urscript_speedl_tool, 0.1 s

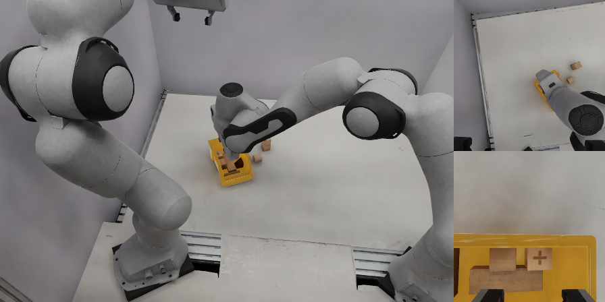R -16 892 840, -10 99 13, -33 -16 93, 39. L -96 431 876, 0 100 0, 97 -1 -26, 78. Camera 993, 0 74 67, 100 0 0

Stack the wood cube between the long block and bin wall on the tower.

speedl(in_tool([0.006, 0.001, 0.056, 0.03, 0.01, 0.00]), a=5) # right
rq_move(127) # right
speedl(in_tool([0.000, 0.000, 0.000, 0.00, 0.00, 0.00]), a=5) # left
rq_move(1) # left
